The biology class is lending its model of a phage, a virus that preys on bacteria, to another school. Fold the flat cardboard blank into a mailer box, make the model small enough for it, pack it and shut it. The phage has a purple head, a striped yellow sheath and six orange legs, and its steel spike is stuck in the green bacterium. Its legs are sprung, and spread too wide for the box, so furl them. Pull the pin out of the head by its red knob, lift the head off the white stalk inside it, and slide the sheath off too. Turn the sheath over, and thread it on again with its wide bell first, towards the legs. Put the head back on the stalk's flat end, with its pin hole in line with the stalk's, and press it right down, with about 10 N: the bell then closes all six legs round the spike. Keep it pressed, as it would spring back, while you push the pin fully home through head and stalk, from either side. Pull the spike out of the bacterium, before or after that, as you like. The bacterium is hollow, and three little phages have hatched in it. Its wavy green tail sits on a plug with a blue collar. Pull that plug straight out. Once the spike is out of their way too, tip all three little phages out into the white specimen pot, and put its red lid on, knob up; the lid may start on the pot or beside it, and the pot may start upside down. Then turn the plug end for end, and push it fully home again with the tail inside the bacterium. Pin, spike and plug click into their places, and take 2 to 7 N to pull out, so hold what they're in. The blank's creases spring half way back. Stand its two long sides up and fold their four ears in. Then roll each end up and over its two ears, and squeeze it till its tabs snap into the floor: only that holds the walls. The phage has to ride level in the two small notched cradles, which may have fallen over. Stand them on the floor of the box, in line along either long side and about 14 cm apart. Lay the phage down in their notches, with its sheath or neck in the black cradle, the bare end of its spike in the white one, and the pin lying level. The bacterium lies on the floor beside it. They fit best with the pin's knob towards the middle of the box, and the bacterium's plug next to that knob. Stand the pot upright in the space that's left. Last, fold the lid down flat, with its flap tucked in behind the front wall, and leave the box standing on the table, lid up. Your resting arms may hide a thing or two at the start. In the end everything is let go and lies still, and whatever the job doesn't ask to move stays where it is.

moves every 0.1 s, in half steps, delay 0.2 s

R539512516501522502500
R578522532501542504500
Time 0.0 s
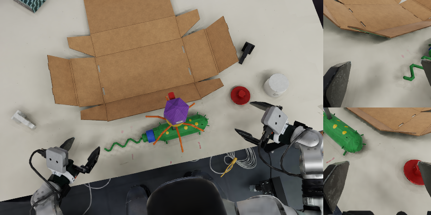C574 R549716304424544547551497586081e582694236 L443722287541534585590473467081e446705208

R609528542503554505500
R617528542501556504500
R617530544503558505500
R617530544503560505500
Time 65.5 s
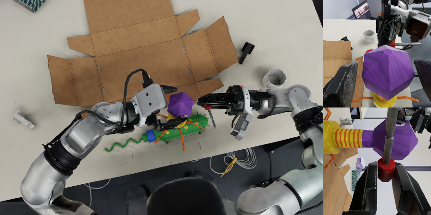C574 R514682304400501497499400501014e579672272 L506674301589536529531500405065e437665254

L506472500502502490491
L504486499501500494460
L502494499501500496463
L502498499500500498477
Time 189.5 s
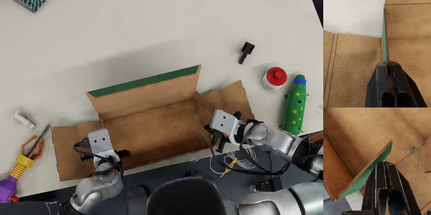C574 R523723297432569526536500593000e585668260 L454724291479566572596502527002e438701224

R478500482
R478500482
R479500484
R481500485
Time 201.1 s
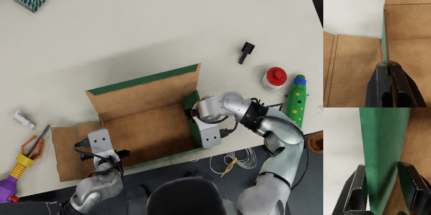C574 R519729307495599512403498474031e562681284 L454724291479566572596502527002e438701224

R519508505500500494470
R515502506500500498483e508478502
R507502506500500500493e503480503
R505504503500500500492
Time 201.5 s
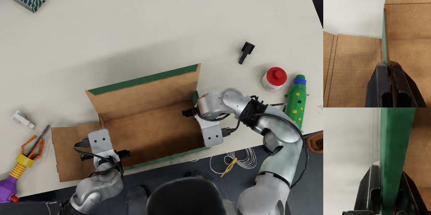C574 R522731307499600507403500474009e561680284 L454724291479566572596502527002e438701224

R505502503500502498492
R505502505
R505502505
R505502503
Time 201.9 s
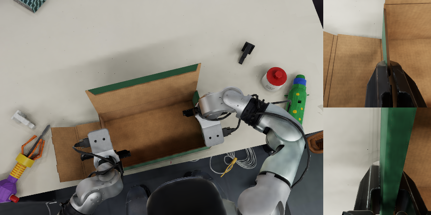C574 R522731307498600507404499474009e561678285 L454724291479566572596502527002e438701224

R505502505
R505502503
R503502503
R503502503
R503502503 L492500498500500500540
R502500500 L484500496500500500540
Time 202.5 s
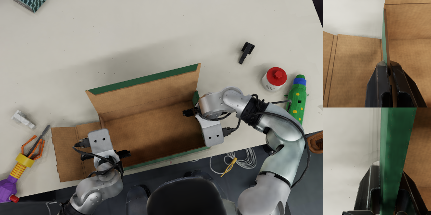C574 R522731307498600507404499474009e561678285 L454724291479566572596502527002e438700224

L475502492500500502540
L473502491500498502531
L469456492499498504518
L467408494499498504507
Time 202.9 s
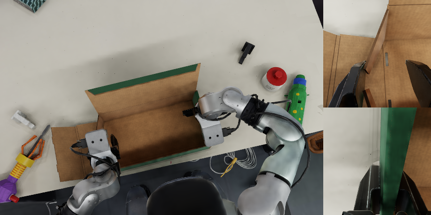C574 R522731307498600507403500474009e561678285 L453724290481566572597500526051e436698222

Re501486502 L478412488518484509500
Re501484502 L490442483539466510500
L483460477562460516500
L468458473573462523500
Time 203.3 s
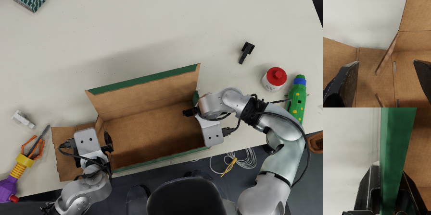C574 R522731307498600507403500474009e561677285 L449712289475561575595501530063e433692220

L450454461580476525500
L447444456587492524500e559474364
L435450446581520523460e536434381
L432460443575542521460
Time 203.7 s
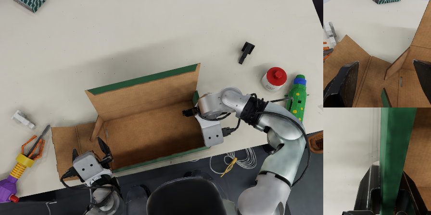C574 R522731307498600507403500474009e561676285 L443709282456528585587491548063e444700204

L423476437551562519460
L419492436530568518470
L422512441503570519483
L421526447487564519500
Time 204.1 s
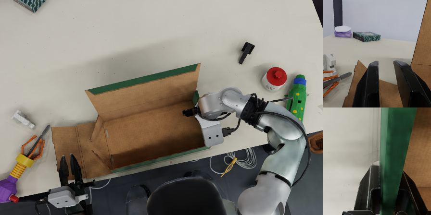C574 R522731307498600507403500474009e561676285 L434704274485489598598486514009e446690191

L432536458467560523500
L439542466457554524500
L451546473446548527500
L458550479441542530500
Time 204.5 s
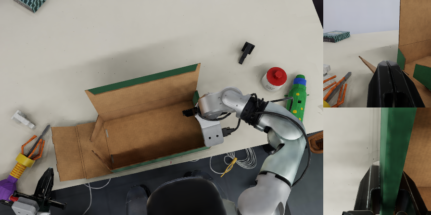C574 R522731307498600507403500474009e561676285 L425707268530496595595499470000e438685198

L478568482444532527500
Re500488502 L491578487453522521500
Re500488502 L507576489470508513500
L515566491482500506500
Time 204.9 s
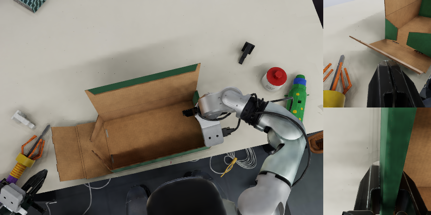C574 R522731307498600507403500474009e561676285 L421714267553527580583503444000e432683208

L514546495491496504500
L511532499495496503500
L500518498495496503500
L493510494495496503500
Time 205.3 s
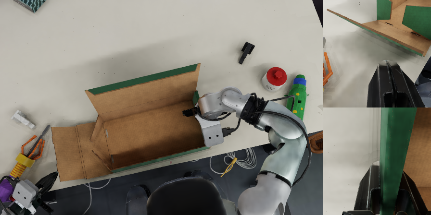C574 R522731307498600507403500474009e561675285 L425724267555536576581500441000e433686210

L489506493495496503500
L489504495498496501500
L489504495496496501500
L487504495495494503500
L489504495495496503500
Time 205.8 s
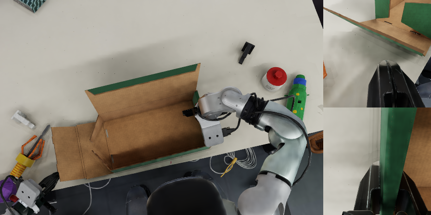C574 R522731307498600507403500474009e561675285 L426726267555536575581500441000e433687210

L492502498
L496500499
hold
hold
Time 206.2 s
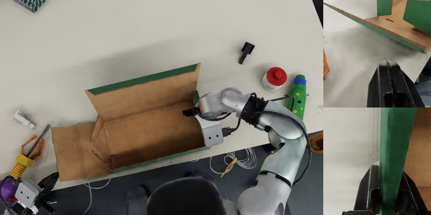C574 R522731307498600507403500474009e561675285 L425726266554538576582500442000e433686209

hold
hold
L524502504
L546504507
L568504515508514502500
